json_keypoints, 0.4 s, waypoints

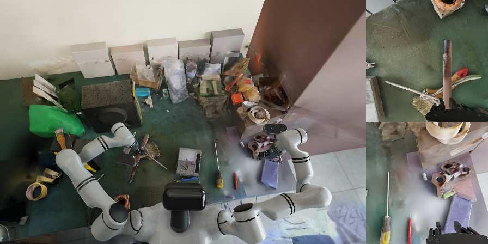R 315 -421 187, 13 0 -99, 0 -100 0, 35. L 363 219 123, 13 -6 -99, 28 96 -2, 18. Camera -98 2 1243, 51 -1 -86, 0 -100 1
{"right": {"points": [298.6, -421.1, 306.1, 314.8, -393.7, 187.1, 314.6, -449.0, 187.2]}, "left": {"points": [348.1, 226.4, 241.4, 368.5, 237.4, 122.2, 358.1, 201.4, 123.0]}}

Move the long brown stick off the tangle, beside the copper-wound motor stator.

{"right": {"points": [298.5, -421.2, 305.9, 314.5, -393.4, 186.9, 314.3, -449.4, 187.0]}, "left": {"points": [350.1, 241.9, 235.8, 370.1, 256.9, 117.0, 359.6, 220.6, 116.6]}}
